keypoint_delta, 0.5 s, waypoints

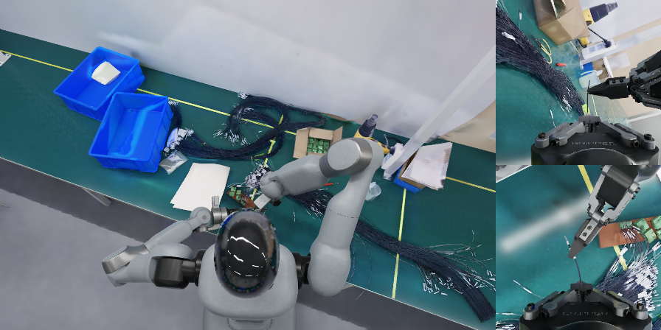R 88 1250 462, 1 99 17, -68 -11 72, 0. L 63 1264 429, 95 22 21, 28 -91 -30, 2. Camera 1398, -1 89 46, 100 1 0

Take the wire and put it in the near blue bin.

R501499499519503480478495522 L500501500499504501501495498
